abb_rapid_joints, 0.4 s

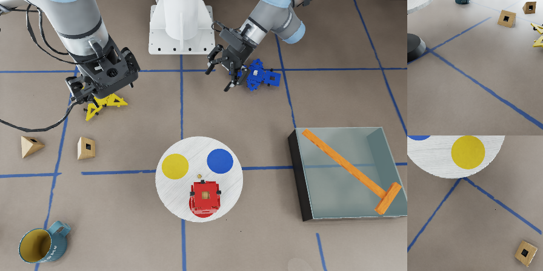R joints 46 -46 108 -118 119 19, 494 -159 285, 0 0 -100, 57 -82 0, 88. L joints -10 -102 -102 -151 -73 -28, 322 112 88, 45 -55 -71, -78 -63 0, 88. Camera 846 8 819, -41 7 -91, 5 100 5
T_ROB_R: MoveAbsJ [46.4,-45.6,107.8,-117.7,119.5,18.7], vmax, fine, tool0;
T_ROB_R: g_MoveTo 87.8;
T_ROB_L: MoveAbsJ [-10.3,-102.0,-102.3,-150.8,-72.5,-28.1], vmax, fine, tool0;
T_ROB_L: g_MoveTo 87.8;

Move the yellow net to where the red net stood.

T_ROB_R: MoveAbsJ [40.6,-67.8,129.7,-114.8,116.2,5.2], vmax, fine, tool0;
